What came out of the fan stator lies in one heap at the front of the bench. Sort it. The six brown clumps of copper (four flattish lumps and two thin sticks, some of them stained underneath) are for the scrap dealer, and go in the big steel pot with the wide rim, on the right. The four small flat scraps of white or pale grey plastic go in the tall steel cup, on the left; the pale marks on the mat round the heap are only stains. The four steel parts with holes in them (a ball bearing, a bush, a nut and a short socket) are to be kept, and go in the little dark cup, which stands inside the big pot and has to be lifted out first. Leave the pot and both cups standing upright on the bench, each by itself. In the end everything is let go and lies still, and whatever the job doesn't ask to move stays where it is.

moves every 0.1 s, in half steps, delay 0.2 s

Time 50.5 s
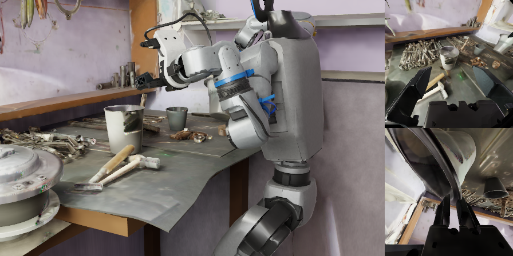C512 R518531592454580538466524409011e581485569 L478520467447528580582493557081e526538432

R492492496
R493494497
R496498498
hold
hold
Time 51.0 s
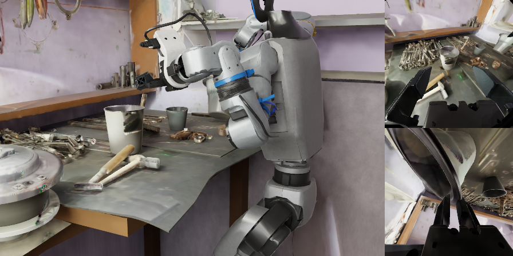C512 R518530592453580538467524409011e580485569 L478520467447528580582493557081e526538432

hold
R498502494504500499500
R495502486508500497500
R489508471516500491500
R487512460521500488500
R484516450527500486500
R488522448531502485500
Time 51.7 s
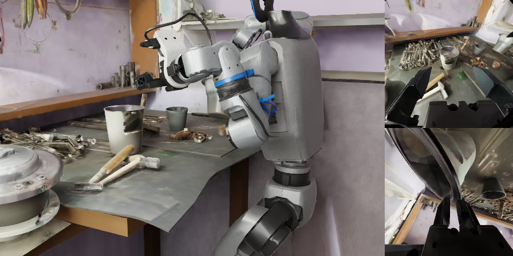C512 R515531588455578544469533411010e576484569 L478520467447528580582493557081e526538432

R489526446533502484500
R490528448533504484500
R497528461528506485500
R501526470527506486500
R504518485521506488500
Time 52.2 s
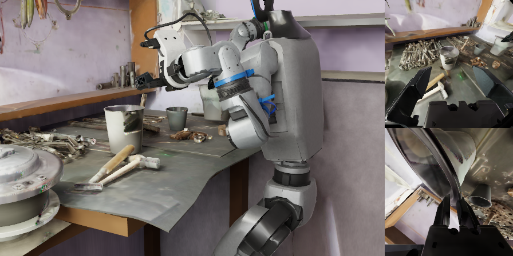C512 R511536576461570560475554420010e563483570 L478520467447528580582493557081e526538432

R505514489516504491500
R508508501511504495500
R508504504505504497500
R509502509
R507502507
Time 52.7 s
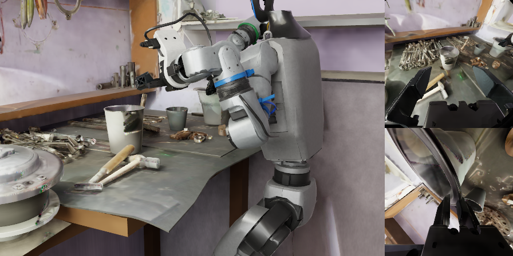C512 R510539571466565568476564427010e552485569 L478520467447528580582493557081e526538432

R507502507
R507502507
R505502507
R503500505
hold
